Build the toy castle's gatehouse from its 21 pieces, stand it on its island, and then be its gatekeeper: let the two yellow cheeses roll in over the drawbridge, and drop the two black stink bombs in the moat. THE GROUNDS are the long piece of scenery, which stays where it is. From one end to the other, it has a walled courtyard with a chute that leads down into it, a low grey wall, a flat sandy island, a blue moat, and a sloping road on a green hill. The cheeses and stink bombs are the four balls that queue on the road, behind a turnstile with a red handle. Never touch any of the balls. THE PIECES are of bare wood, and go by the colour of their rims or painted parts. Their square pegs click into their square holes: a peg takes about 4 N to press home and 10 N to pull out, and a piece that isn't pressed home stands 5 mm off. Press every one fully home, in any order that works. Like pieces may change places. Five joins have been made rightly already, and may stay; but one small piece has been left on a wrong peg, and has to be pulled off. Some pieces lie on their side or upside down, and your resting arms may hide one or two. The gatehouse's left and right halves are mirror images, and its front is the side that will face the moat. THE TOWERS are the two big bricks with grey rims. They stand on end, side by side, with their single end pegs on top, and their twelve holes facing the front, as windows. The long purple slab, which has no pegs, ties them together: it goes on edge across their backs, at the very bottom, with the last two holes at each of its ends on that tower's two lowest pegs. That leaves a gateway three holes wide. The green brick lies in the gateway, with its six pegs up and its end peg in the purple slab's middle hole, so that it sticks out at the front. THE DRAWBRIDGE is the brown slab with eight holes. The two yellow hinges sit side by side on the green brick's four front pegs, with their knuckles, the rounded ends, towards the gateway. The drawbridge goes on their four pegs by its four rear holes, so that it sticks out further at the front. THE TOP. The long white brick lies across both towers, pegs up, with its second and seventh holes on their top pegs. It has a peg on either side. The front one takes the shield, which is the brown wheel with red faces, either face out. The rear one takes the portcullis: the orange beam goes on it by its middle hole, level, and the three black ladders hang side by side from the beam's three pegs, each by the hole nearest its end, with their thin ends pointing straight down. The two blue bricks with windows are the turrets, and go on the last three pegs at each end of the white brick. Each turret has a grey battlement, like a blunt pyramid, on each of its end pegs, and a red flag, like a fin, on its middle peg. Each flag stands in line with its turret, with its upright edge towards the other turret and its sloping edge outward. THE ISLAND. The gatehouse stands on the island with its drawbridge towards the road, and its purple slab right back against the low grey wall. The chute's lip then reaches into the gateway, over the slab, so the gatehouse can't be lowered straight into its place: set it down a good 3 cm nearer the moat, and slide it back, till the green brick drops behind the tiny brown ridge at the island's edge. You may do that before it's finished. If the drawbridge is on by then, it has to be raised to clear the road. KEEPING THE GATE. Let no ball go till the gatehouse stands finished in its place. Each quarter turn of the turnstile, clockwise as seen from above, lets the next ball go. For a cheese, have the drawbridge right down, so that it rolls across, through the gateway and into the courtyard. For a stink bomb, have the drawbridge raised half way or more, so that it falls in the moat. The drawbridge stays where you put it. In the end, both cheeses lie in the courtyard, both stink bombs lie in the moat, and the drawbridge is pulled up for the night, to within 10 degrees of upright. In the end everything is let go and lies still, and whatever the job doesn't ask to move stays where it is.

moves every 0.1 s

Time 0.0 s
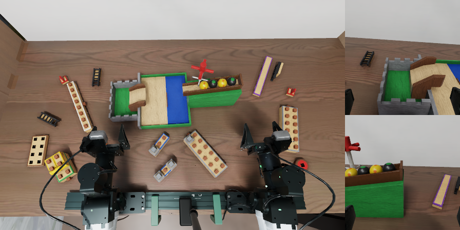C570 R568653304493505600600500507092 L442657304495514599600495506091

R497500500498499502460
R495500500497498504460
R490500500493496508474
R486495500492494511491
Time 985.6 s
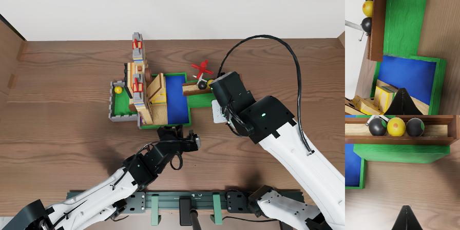C570 R538644319508585552599487507000 L504666306542551575522575437000

R478494534507515500500 L507507478494516495500
R485498524506512500500 L506506483495513497500
R485499523507512500500 L505506483496512497500
R482499526508512500500 L504507483496512497500
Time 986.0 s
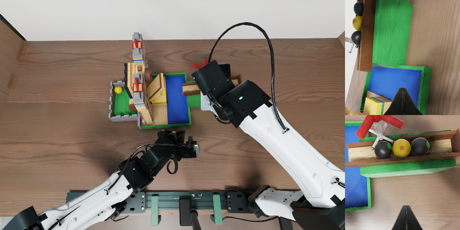C570 R532644327513583554599487496000 L506667301553551567519571432000

R478500530508511500500 L503507483497512497500
R485503521506509500500 L503505487498510498500
R489503518506508500500 L502504489498509498500
R490502516507507500500 L502502491499508498500
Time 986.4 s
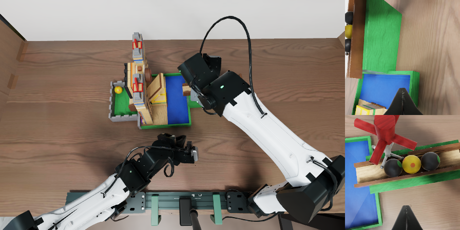C570 R527645335517581557598488487000 L507668297560551562515568428000

R489503516506506500500 L501502492499507498500
R491505513505506499500 L501502492499506499500
R492503511505505500500 L501502494500506499500
R494501507504504500500 L500502495500505500500
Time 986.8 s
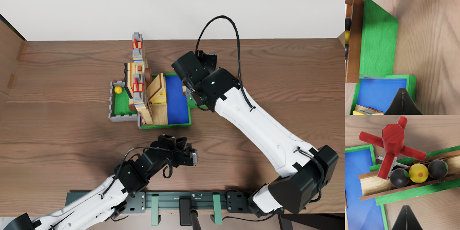C570 R524647339519579558598489483000 L508668295563551558513567427000

R496502506504503499500 L499503496500504500500
R497503507503502499500 L498502498
R498506507503502499500 L498503498
R499507507502502498500 L498502499
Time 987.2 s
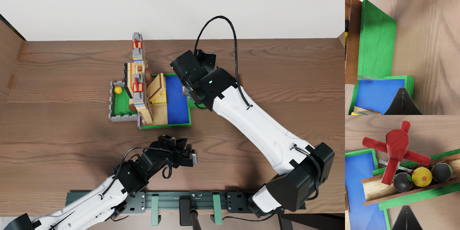C570 R523648341519578559598490481000 L508668295564551558513567427000

R500507506502502498500 L498502499
R501506504502501498500 L498501499
R501504503 L498502499
R502504500 L498502500
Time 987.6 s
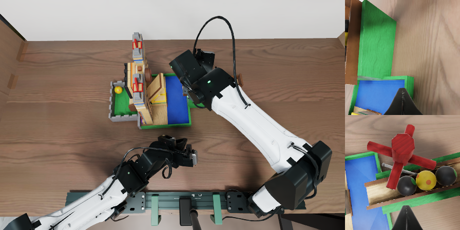C570 R523648342518578560598492481000 L508668295564551557513567427000

R503505499500501497500 L498502499
R503505499500501497500 L498502499
R503505499500501497500 L498502499
R503505499500501497500 L498502499
R503505499500501497500 L498502499
R503505499500501497500
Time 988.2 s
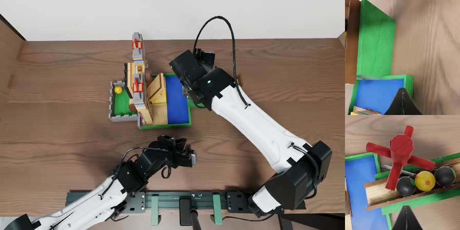C570 R523648342519577561598491481000 L507668295564551557512567427000

R502505499
R502506499
R502506499
R501506498
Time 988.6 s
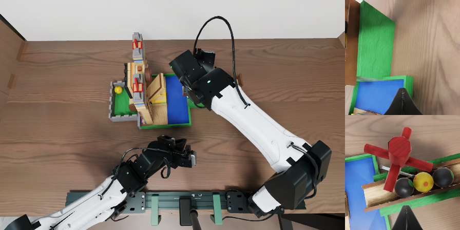C570 R523648342520577561597490480000 L507668294565551556511567427000

R501505498
R501506499
R501506498
R501506498
R501506498
R501505498
R501505498
R501506498
R501505498
R501506498
R501505499
R501505499
R501505499
R501505499
R500505499
R500505499
R501504499
R501503499
R501503498
R501503498
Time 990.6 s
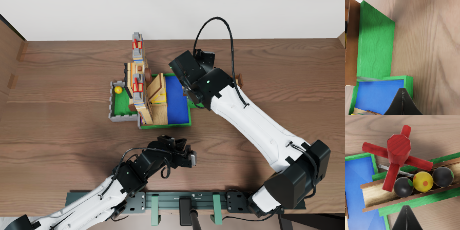C570 R524649342521577561597489480000 L507668294565551556511567427000

R501503499
R500502499
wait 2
R501506502
R502510506
R503515509
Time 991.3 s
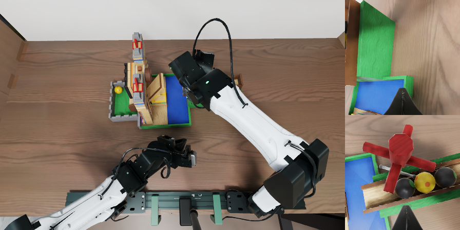C570 R523650343520576561597490480000 L507668294565551556511567427000

R505518511
R507517510
R505515509
R498513507
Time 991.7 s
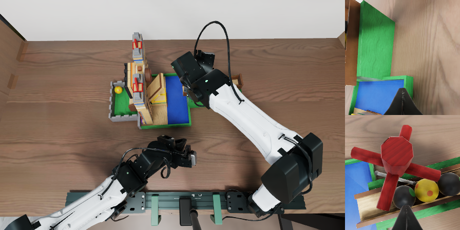C570 R525655346522576561597490478000 L507668294565551556511567427000

R492512506
R486509506
R481502508
R478494512
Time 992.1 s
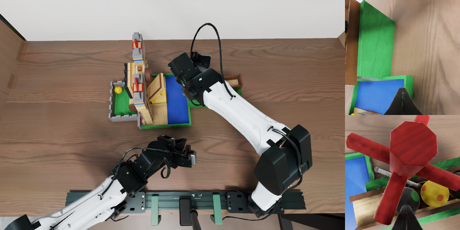C570 R523660348524578558597486479000 L507668294565551557511567427000

R476490514503499503500
R479490516503499503500
R482490517502499503500
R485490519502499503500
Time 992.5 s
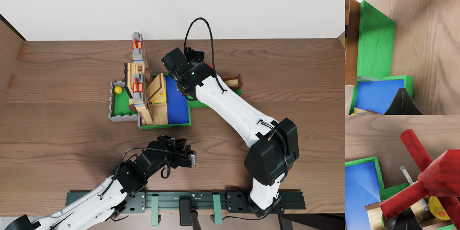C570 R519660353524578558597486479000 L507668294565551557511567427000

R487490521502499503500
R491490516502499503500
R492491514502499502500
R494490514502499502500
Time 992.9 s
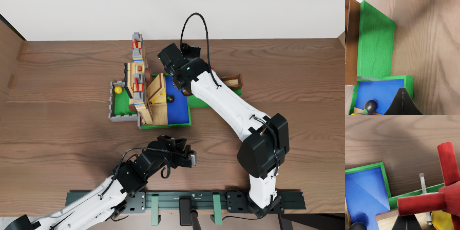C570 R516660357523577559597487479000 L507668294565551557511567427000

R495491512502499502500
R497491509502499502500
R499490507
R499490507
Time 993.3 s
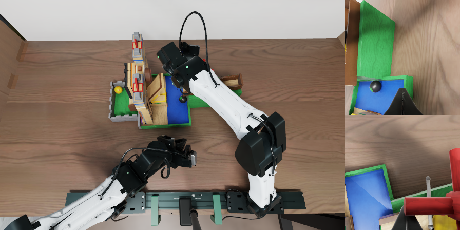C570 R515660358523577559597487479000 L507668294565551557511567427000

R498492503
R498493500
R498494498
R498495495
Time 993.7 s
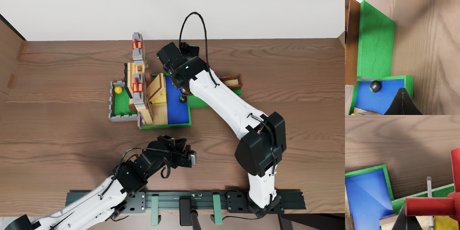C570 R515661358523577559597487479000 L507668294565551557511567427000

R499495492
R500492492
R498486494503499503500
R497481496504499504500
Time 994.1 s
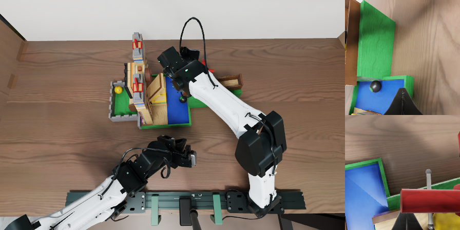C570 R516664356525578557597485479000 L507668294565551557511567427000

R496479497504499504500
R496481497504499504500
R496482497503499503500
R496482497503499503500
R496482497503499503500
R496482497503499503500
R496482497503499503500
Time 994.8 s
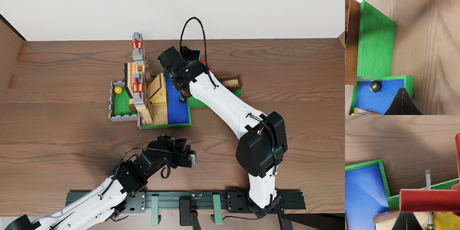C570 R516664356524578558597486479000 L507668294565551557511567427000

R496482497503499503500
R497483497503499503500
R498488498502500503500
R499495499
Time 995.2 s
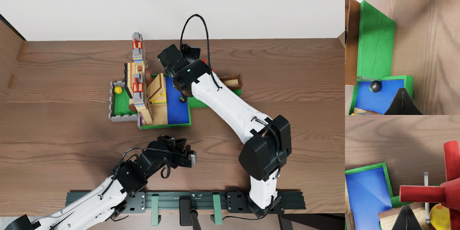C570 R515659355522577560597488479000 L507668294565551557511567427000

hold
hold
hold
hold
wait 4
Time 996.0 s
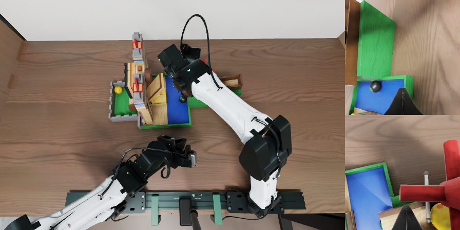C570 R515659355522577560597489479000 L507668294565551557511567427000

hold
hold
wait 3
R498494496
R497488491
